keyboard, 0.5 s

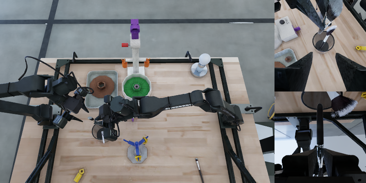R -179 811 235, -88 47 -10, 8 -7 -99, 12. L -241 818 263, 53 80 -28, -47 0 -88, 43. Camera 1020, -1 91 42, 100 1 0

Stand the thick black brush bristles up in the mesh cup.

R> a2 f10 w1 x12 L> a5 s3 e1
